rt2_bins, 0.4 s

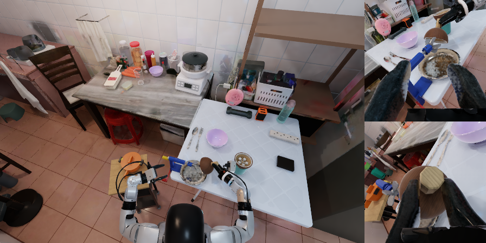R 372 -163 136, 80 54 -25, 27 -70 -66, 25. L 304 115 188, 45 -87 -21, -87 -37 -33, 46. Camera -66 -7 1034, 65 4 -76, 4 -100 -2

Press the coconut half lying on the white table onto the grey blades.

0 114 137 111 204 123 125 255 128 128 128 128 128 128 91
